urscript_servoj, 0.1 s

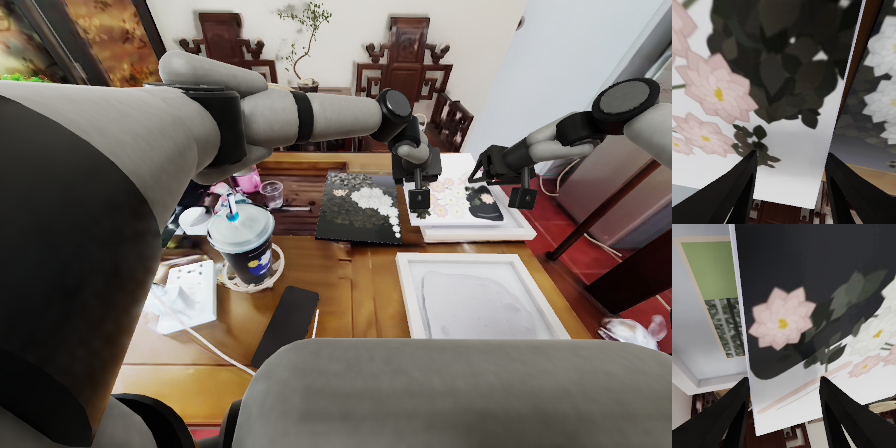R joints -34 66 -14 -103 -73 -68 -25, 550 -297 88, 44 21 -87, -8 98 19, 47. L joints -76 10 -72 -79 -46 -23 -52, 559 -135 76, 43 -24 -87, 12 97 -20, 46. Torso joints 469. Base. Camera 64 60 432, 69 0 -72, 0 -100 0
servoj([-0.5886, 1.1498, -0.2428, -1.8063, -1.2827, -1.1803, -0.4436]) # right
rq_move(123) # right
servoj([-1.3337, 0.1806, -1.2620, -1.3758, -0.8017, -0.3963, -0.9040]) # left
rq_move(124) # left
set_torso([0.469])
set_base([0.000, 0.000, 0.0000])

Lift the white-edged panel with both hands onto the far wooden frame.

servoj([-0.5537, 1.1071, -0.1487, -1.7176, -1.5174, -1.2735, -0.2330]) # right
rq_move(126) # right
servoj([-1.3137, 0.0356, -1.2374, -1.2506, -0.8044, -0.3918, -0.9377]) # left
rq_move(125) # left
set_base([0.000, 0.000, 0.0002])
